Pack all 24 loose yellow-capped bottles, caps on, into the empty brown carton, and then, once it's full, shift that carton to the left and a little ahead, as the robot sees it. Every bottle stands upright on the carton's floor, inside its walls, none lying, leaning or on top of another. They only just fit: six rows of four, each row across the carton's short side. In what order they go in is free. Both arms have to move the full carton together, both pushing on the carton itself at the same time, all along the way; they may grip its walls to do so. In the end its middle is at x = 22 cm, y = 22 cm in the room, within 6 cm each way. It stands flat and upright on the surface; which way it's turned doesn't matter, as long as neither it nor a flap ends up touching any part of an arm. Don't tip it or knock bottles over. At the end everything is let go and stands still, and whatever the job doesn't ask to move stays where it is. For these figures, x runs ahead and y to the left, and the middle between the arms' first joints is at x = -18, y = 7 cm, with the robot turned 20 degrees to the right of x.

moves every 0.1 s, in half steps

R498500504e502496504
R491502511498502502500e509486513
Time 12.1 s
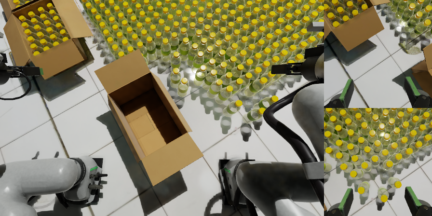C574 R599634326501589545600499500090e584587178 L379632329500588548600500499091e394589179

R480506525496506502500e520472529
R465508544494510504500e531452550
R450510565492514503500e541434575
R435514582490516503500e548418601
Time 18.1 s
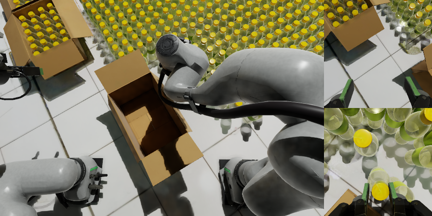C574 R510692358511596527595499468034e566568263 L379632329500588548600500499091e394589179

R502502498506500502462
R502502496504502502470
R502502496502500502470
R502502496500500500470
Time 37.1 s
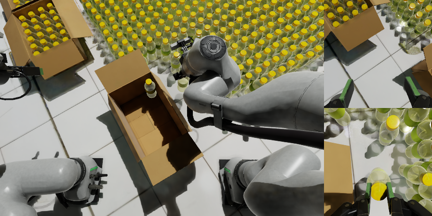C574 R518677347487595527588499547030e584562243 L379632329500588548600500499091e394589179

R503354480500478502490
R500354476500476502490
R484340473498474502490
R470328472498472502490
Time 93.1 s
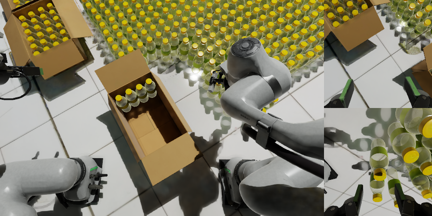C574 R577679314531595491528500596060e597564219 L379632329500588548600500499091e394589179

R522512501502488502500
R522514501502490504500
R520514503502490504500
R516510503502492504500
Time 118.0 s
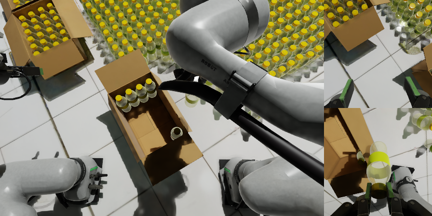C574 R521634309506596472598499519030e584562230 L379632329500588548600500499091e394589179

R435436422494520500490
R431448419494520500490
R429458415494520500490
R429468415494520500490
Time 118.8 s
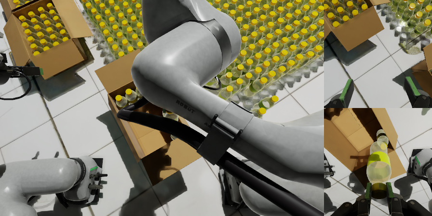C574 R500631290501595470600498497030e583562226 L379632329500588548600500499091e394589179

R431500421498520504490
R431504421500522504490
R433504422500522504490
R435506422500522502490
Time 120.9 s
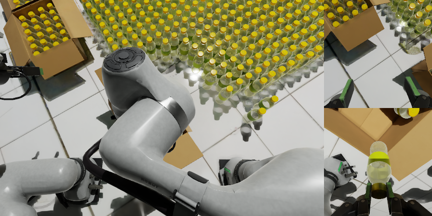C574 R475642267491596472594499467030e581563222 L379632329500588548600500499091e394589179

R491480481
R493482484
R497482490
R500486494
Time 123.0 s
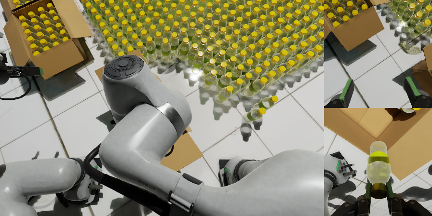C574 R474647264491595470595498467030e580563223 L379632329500588548600500499091e394589179

R493612492
R495614490
R495614492
R497614492
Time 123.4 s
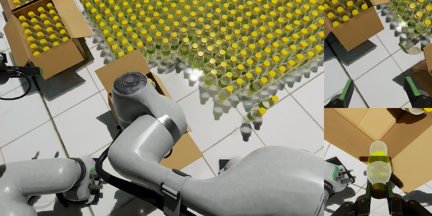C574 R473662264491595470594499467030e578563225 L379632329500588548600500499091e394589179

R498614494
R498612494
R498584494
R497576492
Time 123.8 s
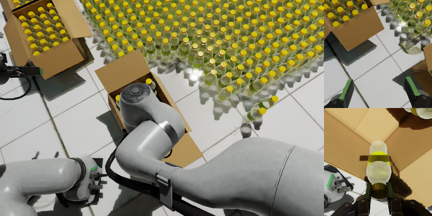C574 R473675264491595470594498467030e574562230 L379632329500588548600500499091e394589179

R497568492
R497564492
R499560492
R499556492
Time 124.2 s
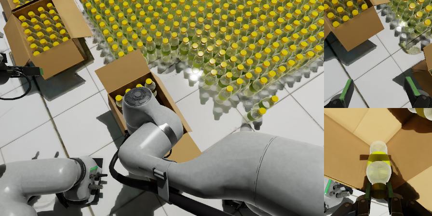C574 R473682264490595469594498466030e572562234 L379632329500588548600500499091e394589179

R501550492
R501542492
R501538492
R501536492
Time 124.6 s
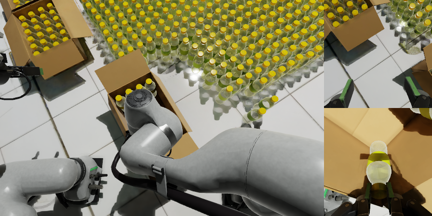C574 R473686264490594469594499466030e570563237 L379632329500588548600500499091e394589179

R501538492
R503536492506496500490
R502536494506496500490
R502530494506496500490
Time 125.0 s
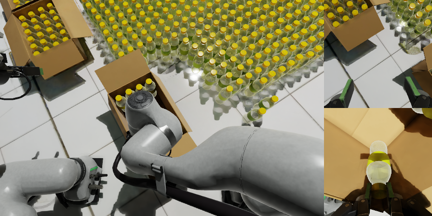C574 R473688263490594469594499466030e569563238 L379632329500588548600500499091e394589179

R502524494506496500490
R502520494506496500490
R502518494506496500490
R502518494506496500490
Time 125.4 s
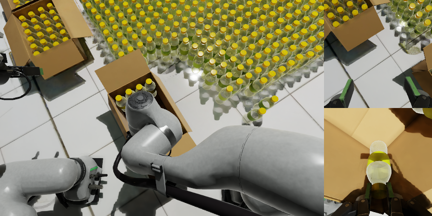C574 R473689263490594469594499465030e569563239 L379632329500588548600500499091e394589179

R502518494506496500490
R502516494504496500490
R502512494
R502508496
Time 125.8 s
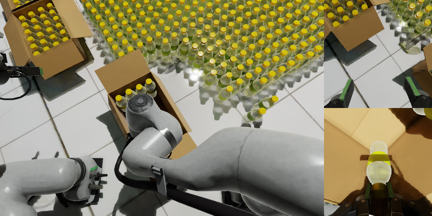C574 R473690263490595470594500467030e569563239 L379632329500588548600500499091e394589179

R502508496
R502508496
R502508496500498500514
R502508496500498500505
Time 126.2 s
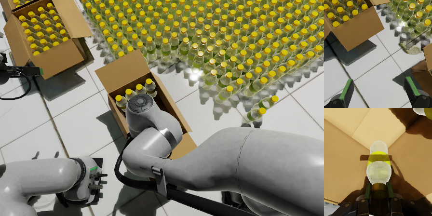C574 R473690263490595470594500467032e569563239 L379632329500588548600500499091e394589179

R502508496500498500505
R502506498
R504506500
R504504504
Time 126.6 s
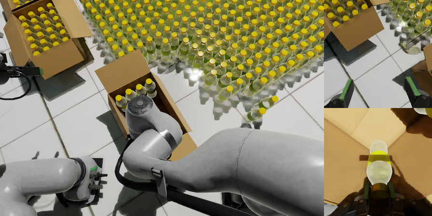C574 R473691262490595470595500468034e569563239 L379632329500588548600500499091e394589179

R502502504
R502500504
hold
hold
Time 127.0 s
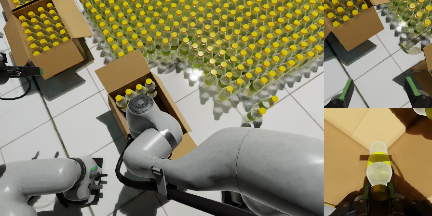C574 R473691263490595470595500468034e569563239 L379632329500588548600500499091e394589179

R500480504
R502464504
R503432510
R509402513
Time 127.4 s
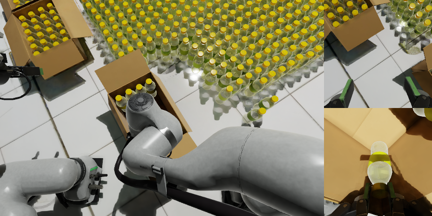C574 R473688264490595470595500467034e570563238 L379632329500588548600500499091e394589179

R524396526502494498500
R540404535506488498500
R557432548506484498500
R571458555506484498500
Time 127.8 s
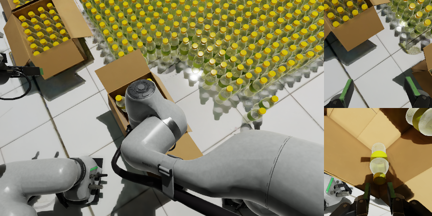C574 R476677270490596473596502473034e575562232 L379632329500588548600500499091e394589179

R576476563506482498521
R582488565506482496521
R584492565506482496519
R584492563506482496509
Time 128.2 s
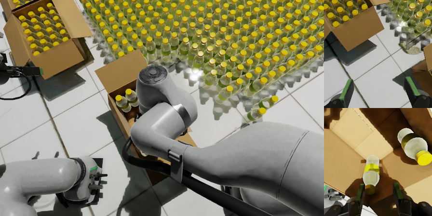C574 R486676281492597475598503481055e577562231 L379632329500588548600500499091e394589179

R584490561506482496500
R584490561506482496500
R584490561506482498500
R584490559506482498500
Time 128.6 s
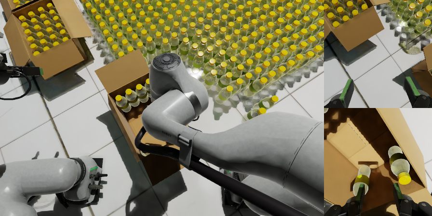C574 R495676292494598479599504491054e578562231 L379632329500588548600500499091e394589179

R584490559506482498500
R584490559506482496500
R582490559506482496500
R582490559504482496500
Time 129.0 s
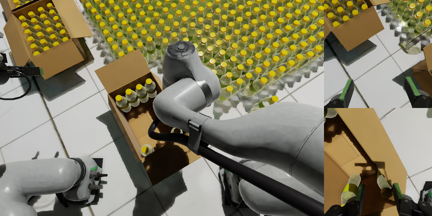C574 R506676303496598482600504500054e579562231 L379632329500588548600500499091e394589179

R580490559504482498500
R580490559504482498500
R580490559504480498500
R578492561506480498500
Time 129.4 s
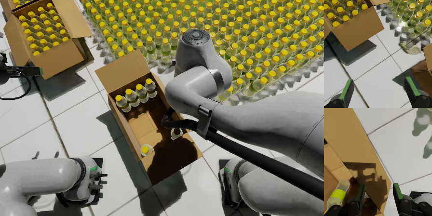C574 R516675313497599485599504510054e580562232 L379632329500588548600500499091e394589179

R576492563506482498500
R572492565506482498500
R570494569506482498500
R568494572506482498500
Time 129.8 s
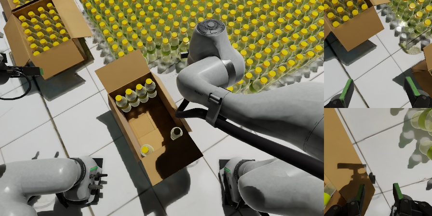C574 R527675322499599488598503520054e581562234 L379632329500588548600500499091e394589179

R565496576506482500500
R563500580506482500500
R563502580506482500500
R563504580506482500500
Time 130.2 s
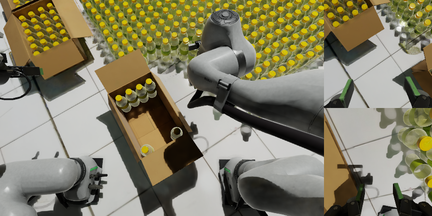C574 R537675333500600492596503529054e581561237 L379632329500588548600500499091e394589179

R563506580506482500500
R563508580508482501500
R544506559506486500500
R541508555504488500500
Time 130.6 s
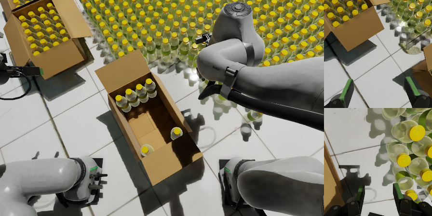C574 R546677342500600495593502537054e581562242 L379632329500588548600500499091e394589179

R535508550504488498500
R537510550504490498500
R530506540502492500500
R526506536502492500500
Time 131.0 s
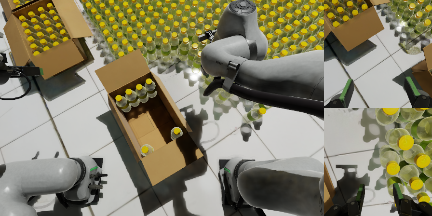C574 R550679347500600496591501541054e581562245 L379632329500588548600500499091e394589179

R522504533504490500500
R520504531504490500500
R516502525504492500500
R517504523504494500500
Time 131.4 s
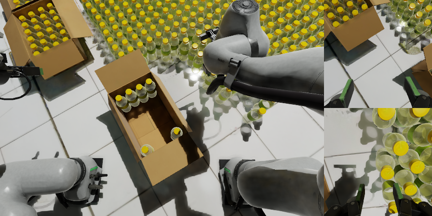C574 R552680350500600498589501546054e581562247 L379632329500588548600500499091e394589179

R517504521504494498500
R517506521
R517508521502496498500
R515508519
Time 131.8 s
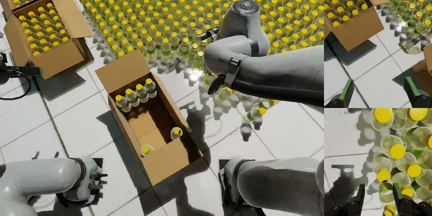C574 R554681352500600499588500548054e581562248 L379632329500588548600500499091e394589179

R513504517
R511500515
R507496512
R507496512
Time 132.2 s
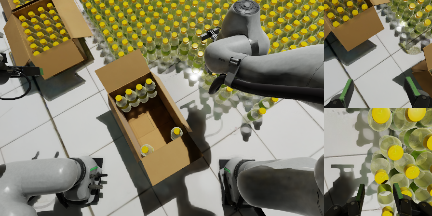C574 R555682353501600500588500548054e581562249 L379632329500588548600500499091e394589179

R505496510
R502498506
hold
hold
